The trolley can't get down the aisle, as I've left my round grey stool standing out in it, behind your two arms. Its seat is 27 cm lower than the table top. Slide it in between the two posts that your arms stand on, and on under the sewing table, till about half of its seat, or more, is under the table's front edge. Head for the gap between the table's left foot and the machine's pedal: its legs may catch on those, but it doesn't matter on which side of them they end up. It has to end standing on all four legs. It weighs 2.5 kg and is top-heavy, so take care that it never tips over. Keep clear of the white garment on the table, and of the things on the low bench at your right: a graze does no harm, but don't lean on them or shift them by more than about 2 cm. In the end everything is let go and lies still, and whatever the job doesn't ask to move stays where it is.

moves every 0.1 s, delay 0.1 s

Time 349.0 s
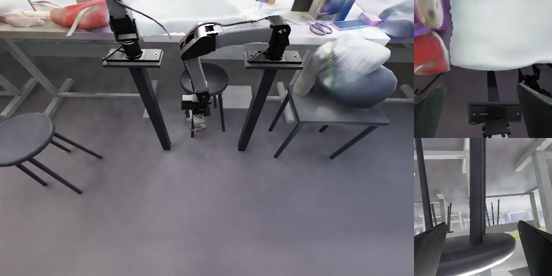C557 R482695435478583551403488477086 L417532487500588548600502497087

done
